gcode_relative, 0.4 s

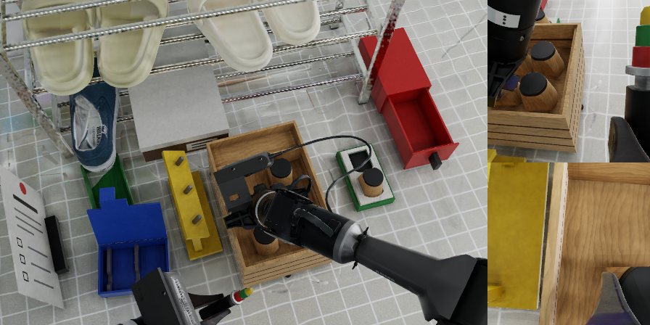R 357 -20 123, 47 7 -88, 16 -99 1, 38. L 173 83 231, 26 -82 -51, -97 -21 -15, 16. Camera 19 79 997, 43 -10 -90, -22 -98 0

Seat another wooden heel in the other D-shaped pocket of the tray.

T1 G91 G1 X-6.0 Y-4.7 Z47.6 A4.6 B1.3 C0.2 S0.0
T2 G91 G1 X0.0 Y0.0 Z0.0 A0.0 B0.0 C0.0 S0.0
